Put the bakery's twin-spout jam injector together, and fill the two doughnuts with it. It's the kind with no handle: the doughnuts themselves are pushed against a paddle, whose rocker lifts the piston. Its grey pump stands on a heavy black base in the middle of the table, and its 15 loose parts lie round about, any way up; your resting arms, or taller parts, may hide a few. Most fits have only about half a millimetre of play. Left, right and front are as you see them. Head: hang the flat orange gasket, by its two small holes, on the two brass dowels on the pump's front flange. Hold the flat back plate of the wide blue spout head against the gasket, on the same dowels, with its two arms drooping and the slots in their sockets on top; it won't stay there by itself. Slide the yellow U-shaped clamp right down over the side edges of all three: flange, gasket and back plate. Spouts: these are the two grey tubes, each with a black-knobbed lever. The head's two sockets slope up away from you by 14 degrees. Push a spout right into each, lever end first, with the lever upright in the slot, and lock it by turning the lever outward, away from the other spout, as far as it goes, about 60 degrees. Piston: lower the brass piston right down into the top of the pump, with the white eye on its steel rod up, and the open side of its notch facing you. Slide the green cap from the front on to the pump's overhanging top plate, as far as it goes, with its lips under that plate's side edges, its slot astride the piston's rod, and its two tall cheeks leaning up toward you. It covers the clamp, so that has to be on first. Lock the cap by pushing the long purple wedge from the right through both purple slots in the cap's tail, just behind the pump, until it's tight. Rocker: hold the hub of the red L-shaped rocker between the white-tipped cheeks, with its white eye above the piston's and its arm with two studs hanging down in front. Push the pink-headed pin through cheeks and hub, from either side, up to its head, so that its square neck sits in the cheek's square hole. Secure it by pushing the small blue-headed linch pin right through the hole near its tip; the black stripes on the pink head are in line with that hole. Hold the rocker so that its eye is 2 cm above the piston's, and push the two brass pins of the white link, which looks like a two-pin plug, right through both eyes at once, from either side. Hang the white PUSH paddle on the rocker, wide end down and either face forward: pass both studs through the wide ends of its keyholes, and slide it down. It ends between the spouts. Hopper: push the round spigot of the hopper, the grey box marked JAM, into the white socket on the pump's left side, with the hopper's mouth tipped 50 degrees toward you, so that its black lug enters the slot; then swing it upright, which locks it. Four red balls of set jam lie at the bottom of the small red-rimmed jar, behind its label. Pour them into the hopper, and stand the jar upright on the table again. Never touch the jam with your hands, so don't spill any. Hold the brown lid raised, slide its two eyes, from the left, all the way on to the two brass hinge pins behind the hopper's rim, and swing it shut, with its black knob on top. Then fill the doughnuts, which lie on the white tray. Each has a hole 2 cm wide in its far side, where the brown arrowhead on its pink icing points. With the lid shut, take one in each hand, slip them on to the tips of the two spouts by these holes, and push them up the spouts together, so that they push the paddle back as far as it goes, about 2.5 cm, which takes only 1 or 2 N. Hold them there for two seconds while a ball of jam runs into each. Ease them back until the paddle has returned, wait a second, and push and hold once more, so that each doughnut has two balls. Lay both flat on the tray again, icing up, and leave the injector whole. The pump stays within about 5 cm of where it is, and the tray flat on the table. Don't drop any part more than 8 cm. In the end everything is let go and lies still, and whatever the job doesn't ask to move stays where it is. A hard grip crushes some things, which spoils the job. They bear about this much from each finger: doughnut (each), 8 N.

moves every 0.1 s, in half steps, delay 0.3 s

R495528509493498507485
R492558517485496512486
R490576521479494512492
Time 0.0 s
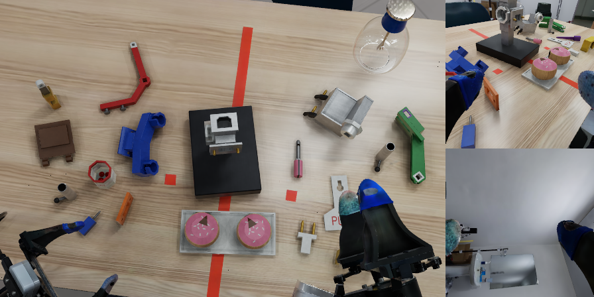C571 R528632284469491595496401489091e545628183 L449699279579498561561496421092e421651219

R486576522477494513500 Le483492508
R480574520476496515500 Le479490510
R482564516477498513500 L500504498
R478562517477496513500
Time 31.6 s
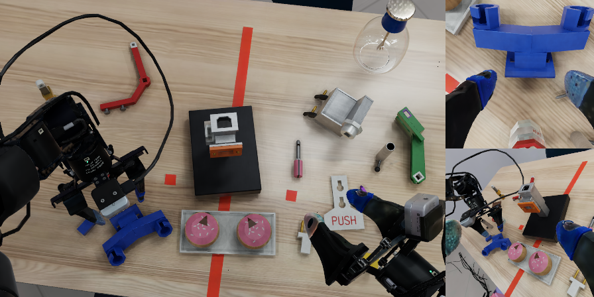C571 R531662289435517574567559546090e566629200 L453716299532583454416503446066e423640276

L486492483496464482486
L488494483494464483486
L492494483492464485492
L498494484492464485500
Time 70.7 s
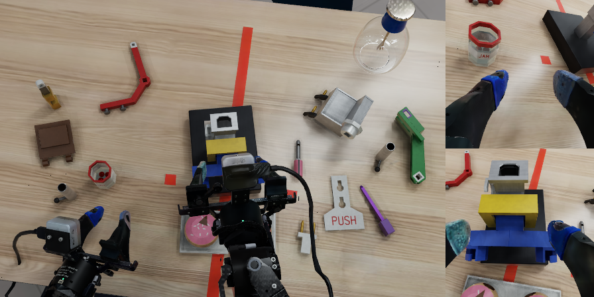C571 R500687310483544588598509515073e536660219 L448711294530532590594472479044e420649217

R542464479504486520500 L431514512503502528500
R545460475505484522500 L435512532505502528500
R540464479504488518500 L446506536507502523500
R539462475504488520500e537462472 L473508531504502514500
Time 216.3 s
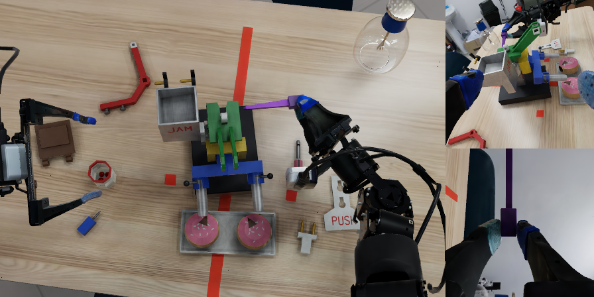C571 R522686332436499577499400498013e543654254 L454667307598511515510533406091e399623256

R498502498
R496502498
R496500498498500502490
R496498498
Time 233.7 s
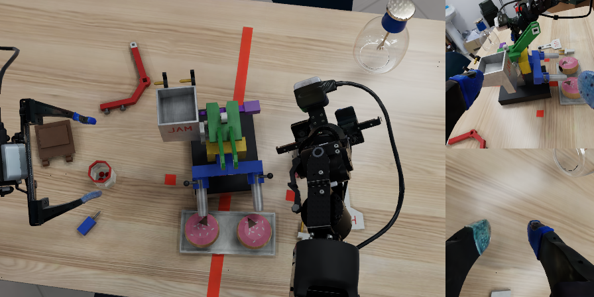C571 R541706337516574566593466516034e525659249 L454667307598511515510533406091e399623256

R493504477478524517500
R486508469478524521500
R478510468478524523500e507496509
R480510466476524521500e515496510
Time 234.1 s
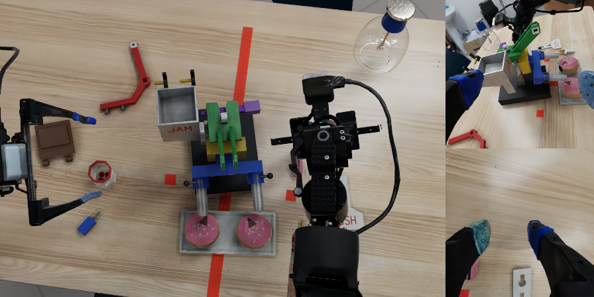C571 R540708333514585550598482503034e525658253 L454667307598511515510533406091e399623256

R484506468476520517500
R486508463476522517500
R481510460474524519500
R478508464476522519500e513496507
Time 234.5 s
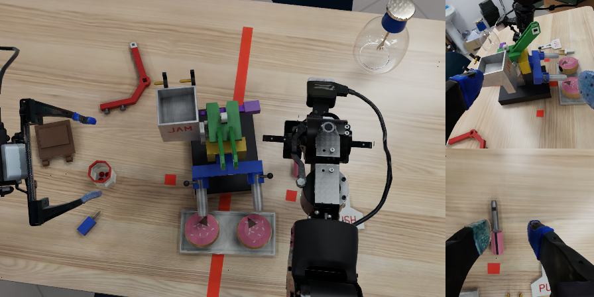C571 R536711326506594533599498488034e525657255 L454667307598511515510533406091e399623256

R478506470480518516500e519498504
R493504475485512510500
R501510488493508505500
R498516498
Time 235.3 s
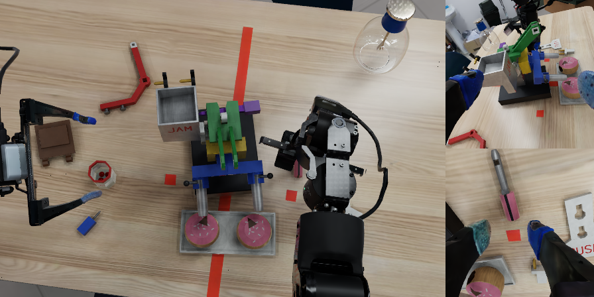C571 R532715316493599511594510468034e527656256 L454667307598511515510533406091e399623256

R506508501
R502506502
R502506502
R502504502
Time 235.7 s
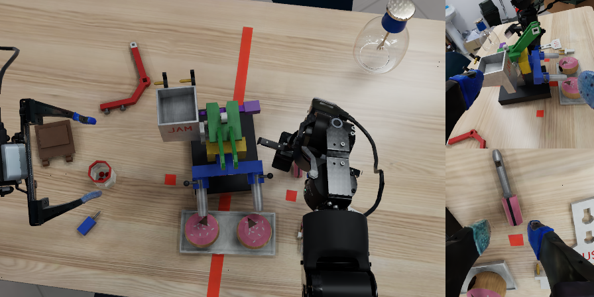C571 R531717316492599511594511467034e529656257 L454667307598511515510533406091e399623256

Re516498502
Re514498502
R510502501
hold
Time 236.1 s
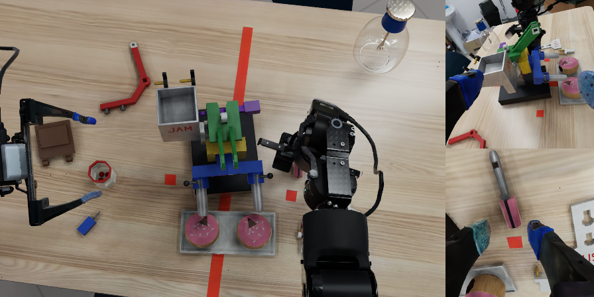C571 R530718316491599511594512467034e529655257 L454667307598511515510533406091e399623256

hold
hold
hold
hold
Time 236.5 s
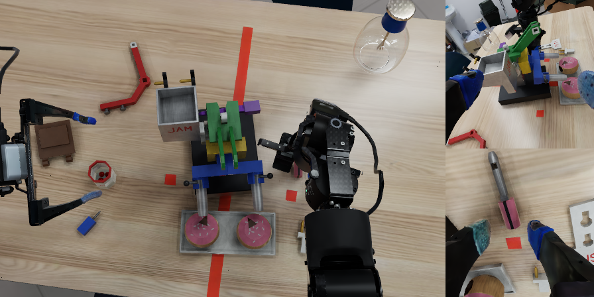C571 R531718316493599511594510467034e531655258 L454667307598511515510533406091e399623256

hold
R500508500
R500516502
R498514500
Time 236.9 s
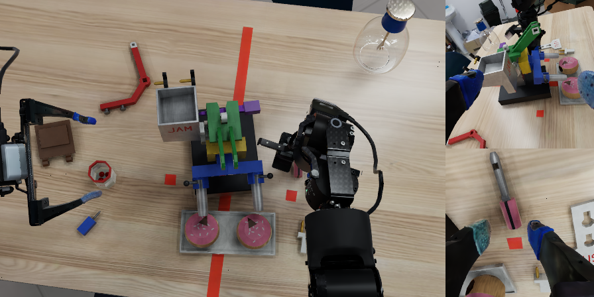C571 R531718316493599511594511467034e531655258 L454667307598511515510533406091e399623256

R498508498
R496504500
R496504500
R496502500500498502471e510498501
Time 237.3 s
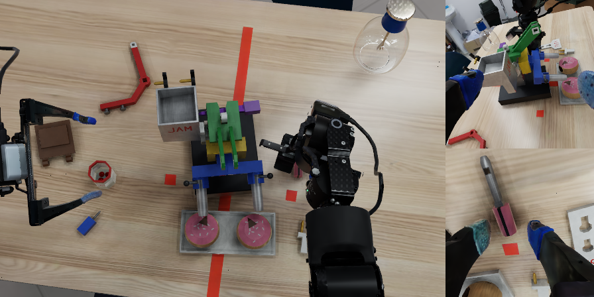C571 R532721316494599511594510466034e531655258 L454667307598511515510533406091e399623256

R496500500500498502471e512498501
R502500500500498498484
R504500500500500498490
R498500500500500500491
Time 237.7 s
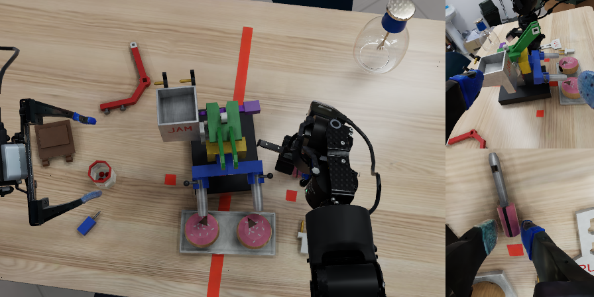C571 R531721316492599511594512467018e531654259 L454667307598511515510533406091e399623256

R498500500500500502491
R500482500
R502466498500500500490
R504456502
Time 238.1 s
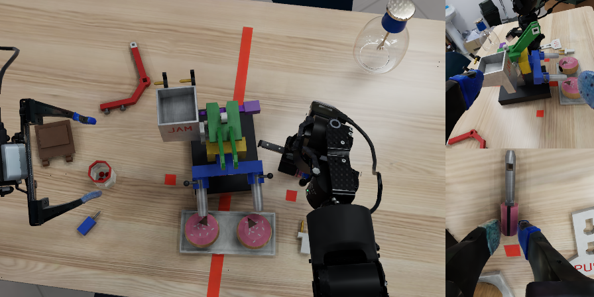C571 R531721316493599511594511468015e532654259 L454667307598511515510533406091e399623256

R504456500502500498490
R504472500
R500490502
hold
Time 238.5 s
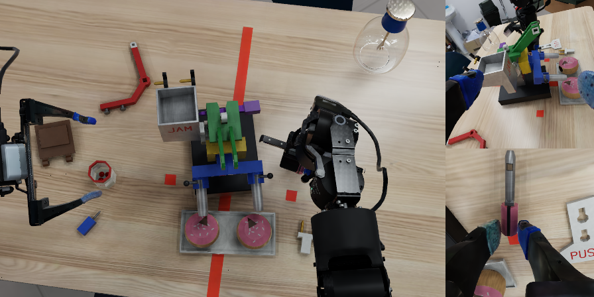C571 R532715316492599511594511467015e533655257 L454667307598511515510533406091e399623256

hold
hold
L500520520494486501467
L498538538488470503467
L499550542485466506480
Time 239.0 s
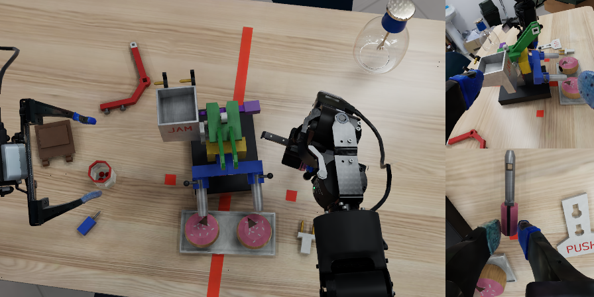C571 R532712317493599512594511467015e534655257 L454667307598511515510533406091e399624256

L501552540482466504500
Re516496502 L499550542484464504500
Re519494504 L499550540484466504500
R506498503 L496548539482466504500
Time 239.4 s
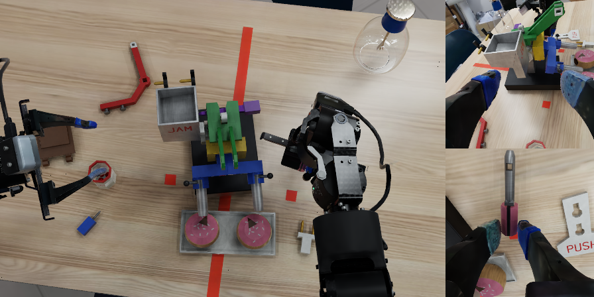C571 R532713316493599512594511467015e534655257 L452675313593516532528526407059e400626256

R501496506 L497546541484466504500
L498546538484466502500
L498546538484466502500e516534496
L496544537482466502500
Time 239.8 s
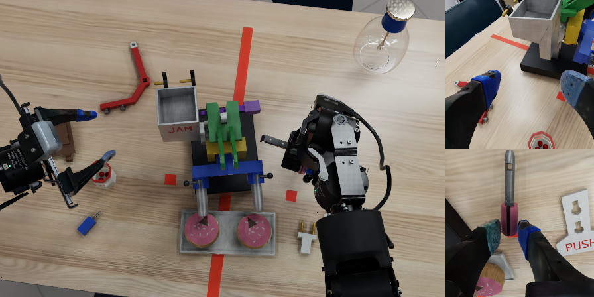C571 R532713315493599511594510467015e536655257 L450685322581525553550517415059e401630256

L494544533482464502500
Re515494504 L493544531482466502500
Re517494504 L495538531482466500500
R504500500 L495536531482466500500
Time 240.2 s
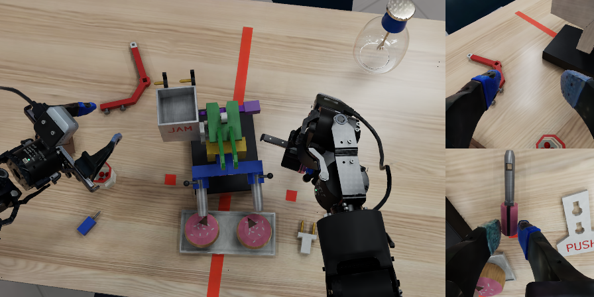C571 R532713316493599511594510467015e537655257 L447694329565534568569511429059e404635256

L495534529482468502500
R500486496509498511490 L495534529482468502500
R501472494520498520490 L495530527482466500500
R507462487527498521490 L495526527484466500500
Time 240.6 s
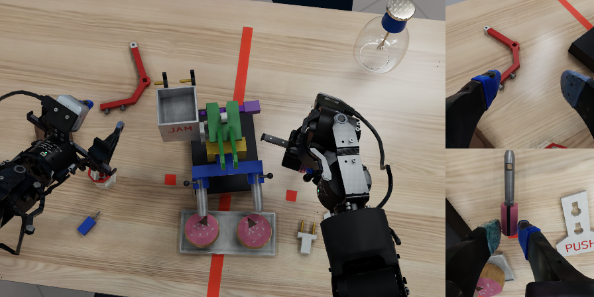C571 R532713316493599511594510467015e539654256 L444702334545545577585505447059e407640257

R500456486529498523490 L497524525484468500500
R498452482531498525490 L496522521482466500500
R502450480531498523490e536500429 L498520520484466500500
R499448474529498521490e532496428 L504518516484468498500
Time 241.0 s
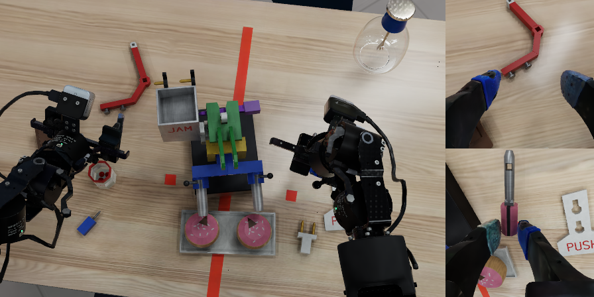C571 R532707314481595525592526471015e543656248 L441709337524556579595502469059e412644259

R497444474529498521490 L505518511482468498500
R493442471531498523490 L511518507482468498500
R494442466531498521490 L515518504484466500500
R494440464529498521490 L526518495484468500500
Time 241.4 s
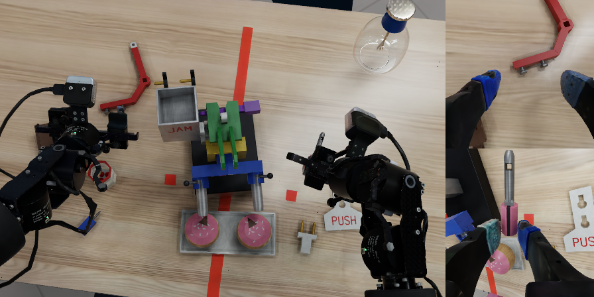C571 R533697310466583544586546479015e548657233 L439714339504566575600501494059e417647263

R492436465531498521490 L535518490482470498500
R492434463531500521490 L529522505489484495500e552520512
R487436459529500521490 L517526522497496494500e548516511
R489460475518500514490 L504520514
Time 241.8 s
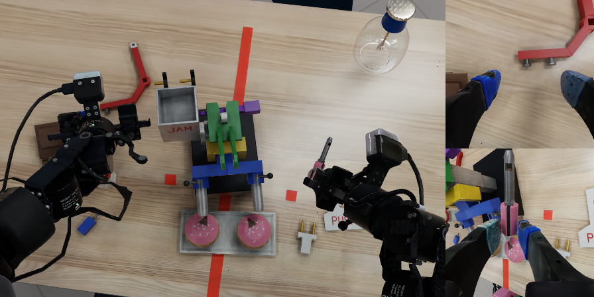C571 R533685304455566560578562491015e548656219 L440718337484575564598505518059e425650266

R487462477516500512490 L502510504
R487452477520500516490 L507502505
R487456473520500516490e464494466 L505500506
R490476485511500511490e468502486 L503498506
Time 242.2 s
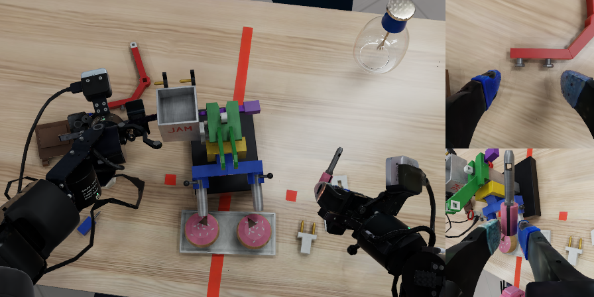C571 R533675297450550570572569502015e545653207 L442722339483578560597503524059e432652268

R488478487507498509490 L505498506
R488474487509498509490 L502498504
R488474487509498511490 L502498504
R489478489507498509490e477502493 L502498504
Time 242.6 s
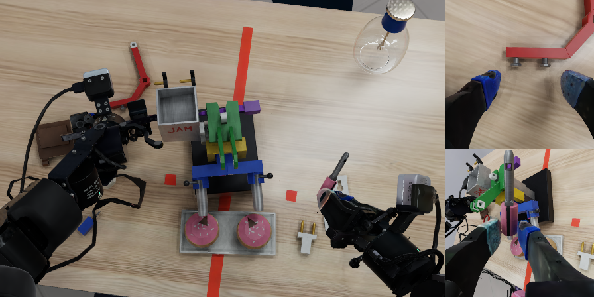C571 R532668293448539576568573510015e540652202 L443722339483578560597503523059e433653269

R491482491507500507490e473504497
R489480493507500509490
R489482493507498509490
R489482491507498507490
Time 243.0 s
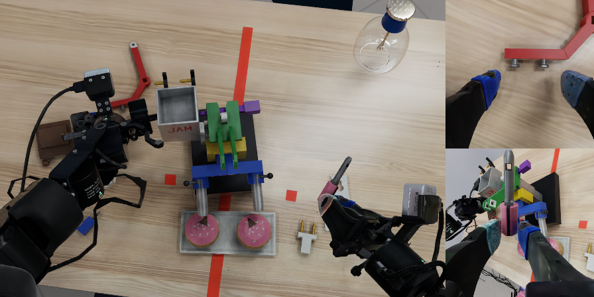C571 R532664291447533578566574514015e537652200 L443722339483578561597503523059e433653269

R491486493505498507490 Le507508493
R492488497503498508490 Le507508493
R492494499503498506490 L501506494
R492496499e492504503 L501508492
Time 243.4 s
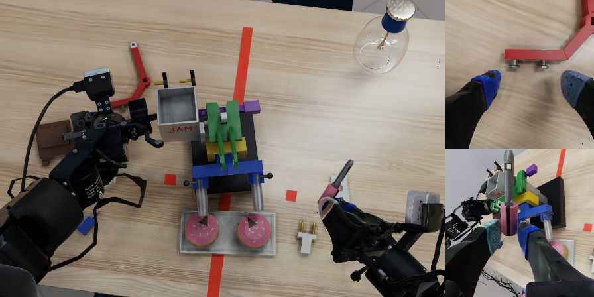C571 R531662289446529579564575517015e534651199 L443722340483577561597503523059e433653269

R492496499 L500504498
R492496501 L500500500
R494496503 L500500500
R496498502
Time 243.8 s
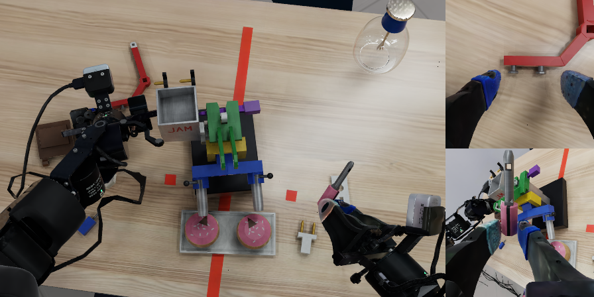C571 R531661289446527579563575517015e533651198 L443721341483577562597502523059e434653268

hold
hold
hold
hold
